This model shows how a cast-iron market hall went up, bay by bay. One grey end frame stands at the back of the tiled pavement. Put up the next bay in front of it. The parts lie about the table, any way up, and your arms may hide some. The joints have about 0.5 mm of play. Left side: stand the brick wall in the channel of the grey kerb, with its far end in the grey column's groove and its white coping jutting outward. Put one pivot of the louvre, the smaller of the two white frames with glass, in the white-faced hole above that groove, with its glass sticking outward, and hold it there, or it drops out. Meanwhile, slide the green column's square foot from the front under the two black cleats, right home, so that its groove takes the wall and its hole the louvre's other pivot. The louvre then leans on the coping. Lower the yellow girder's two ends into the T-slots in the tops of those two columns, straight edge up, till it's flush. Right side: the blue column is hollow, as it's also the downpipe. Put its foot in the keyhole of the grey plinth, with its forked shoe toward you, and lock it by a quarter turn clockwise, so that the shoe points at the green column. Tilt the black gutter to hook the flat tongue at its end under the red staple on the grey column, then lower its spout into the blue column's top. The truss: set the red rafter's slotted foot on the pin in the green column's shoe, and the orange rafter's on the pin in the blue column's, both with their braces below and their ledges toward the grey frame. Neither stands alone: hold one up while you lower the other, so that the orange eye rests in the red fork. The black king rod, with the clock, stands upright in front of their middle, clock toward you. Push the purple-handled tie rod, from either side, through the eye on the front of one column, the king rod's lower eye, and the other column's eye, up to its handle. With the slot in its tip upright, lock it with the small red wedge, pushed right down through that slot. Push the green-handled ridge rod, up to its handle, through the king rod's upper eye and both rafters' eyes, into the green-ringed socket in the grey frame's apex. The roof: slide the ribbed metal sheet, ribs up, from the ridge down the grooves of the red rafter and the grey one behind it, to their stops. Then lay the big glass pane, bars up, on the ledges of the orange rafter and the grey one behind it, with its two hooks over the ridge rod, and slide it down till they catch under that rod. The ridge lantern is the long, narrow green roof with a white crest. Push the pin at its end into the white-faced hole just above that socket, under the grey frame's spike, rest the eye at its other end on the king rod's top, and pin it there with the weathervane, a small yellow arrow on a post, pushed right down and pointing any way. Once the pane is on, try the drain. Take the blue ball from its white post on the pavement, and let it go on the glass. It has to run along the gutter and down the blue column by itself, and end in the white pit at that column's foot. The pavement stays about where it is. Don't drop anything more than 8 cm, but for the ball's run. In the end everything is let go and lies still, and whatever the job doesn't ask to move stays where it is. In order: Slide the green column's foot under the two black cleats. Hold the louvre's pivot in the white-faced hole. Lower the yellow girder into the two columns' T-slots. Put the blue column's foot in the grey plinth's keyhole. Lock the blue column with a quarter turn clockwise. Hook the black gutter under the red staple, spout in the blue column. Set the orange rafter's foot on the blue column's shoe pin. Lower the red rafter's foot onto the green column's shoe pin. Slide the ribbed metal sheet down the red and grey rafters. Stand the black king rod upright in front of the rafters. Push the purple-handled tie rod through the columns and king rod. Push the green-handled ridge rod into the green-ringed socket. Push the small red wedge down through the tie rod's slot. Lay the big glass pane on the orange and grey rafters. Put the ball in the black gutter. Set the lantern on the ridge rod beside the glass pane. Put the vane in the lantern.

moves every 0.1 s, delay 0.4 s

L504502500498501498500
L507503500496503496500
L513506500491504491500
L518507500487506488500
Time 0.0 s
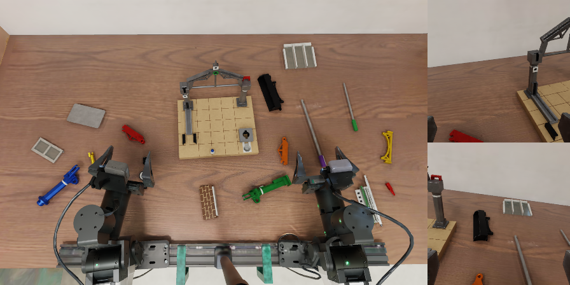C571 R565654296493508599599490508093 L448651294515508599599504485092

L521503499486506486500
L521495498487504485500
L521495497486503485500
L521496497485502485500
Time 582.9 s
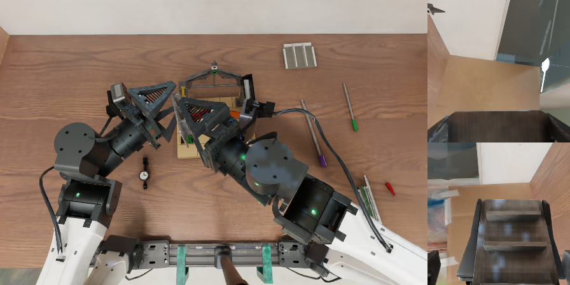C571 R487604296429516569510599488091 L481609309571499571487402512066

R502513496
R502512496
R502512496
R502512496
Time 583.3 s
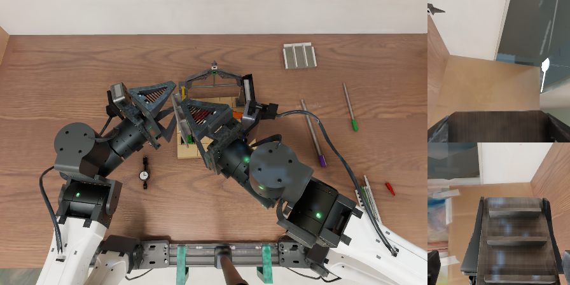C571 R488603295429515569510599488091 L481609309571499571487402512066

R502512496
R502512496
R501509497
R501505499
R501502499
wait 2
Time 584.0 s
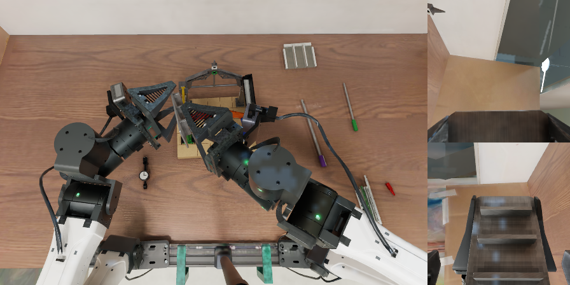C571 R489606294430517569512599487091 L481609309571499571487402512066

R500502499
R500502499
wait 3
R499502503
R497502506
R495502508
R493503510
R491501510
R491498510
R493495509
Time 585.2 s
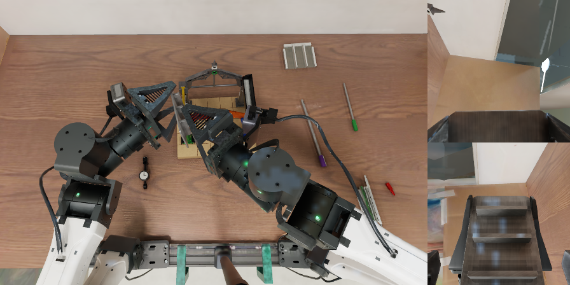C571 R488606294430518569512598487091 L481609309571499571487402512066

R494493510502500502500
R494491511502500503500
R495491510502500503500
R496491508502500502500
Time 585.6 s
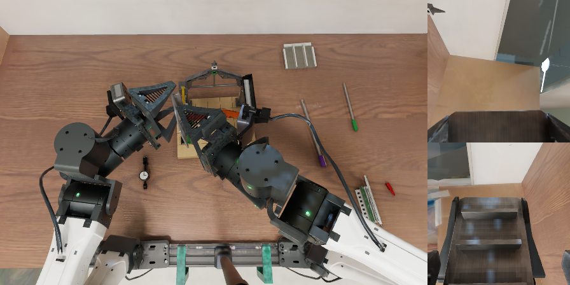C571 R486610296430520569514598486091 L481609309571499571487402512066

R498489507502500502500
R498489507502500502500
R498489506502500502500
R498489506502500502500
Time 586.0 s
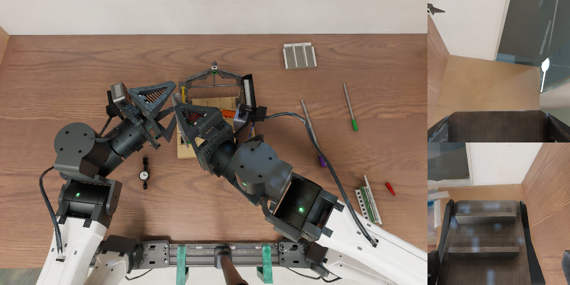C571 R485610297431520569514598486091 L481609309571499571487402512066

R498489506502500502500
R497489506502499502500
R497489506502499502500
R498489505502499502500
R498489504502500502500
R498489504502500502500
R498489504502500502500
R498489504502499502500
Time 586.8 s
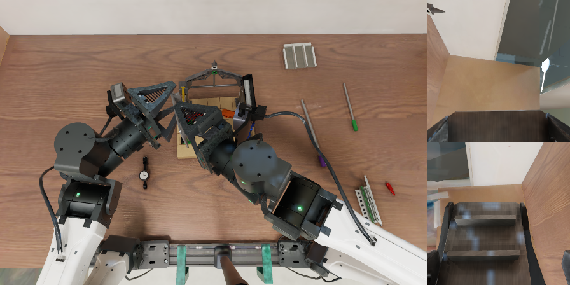C571 R485610297431520569514598486091 L481609309571499571487402512066

R498489504502499502500
R498489504502499502500
R498489504502500502500
R497488504502499502500
R495487505502499502500
R497488504502500502500
R499489503502500502500
R500489502502499502500
R500489502502499502500
R500489502502499502500
R500489502502500502500
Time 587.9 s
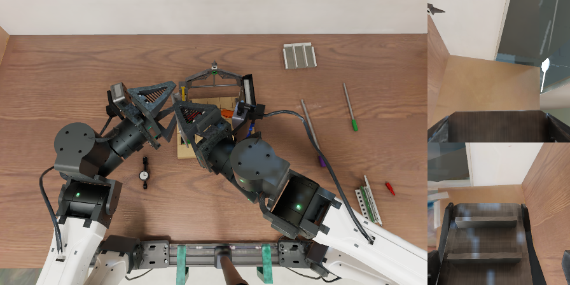C571 R485610298431520569514598486091 L481609309571499571487402512066

R500489502502500502500
R500489502502499502500
R500489502502499502500
R500489502502499502500
R500489502502500502500
R500489502502500502500
R500489502502499502500
R500489502502499502500
R500489502502499502500
R500485502503500503500
R500481502503500504500
R500485502503499503500
R499488502502499503500
R500490502502499502500
R500490502
R500490502
R500490502
R500490502
R500490502
R500490502
R500491502
R500493501
R499495500
R499495500
R499495500
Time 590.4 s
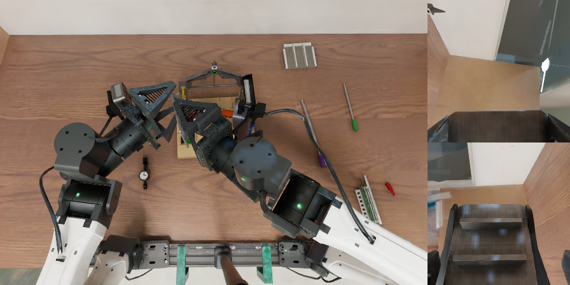C571 R485609298430518569512598487091 L481609309571499571487402512066

R500495501
R500495500
R500496500
R500497500
R500497500
R500497501
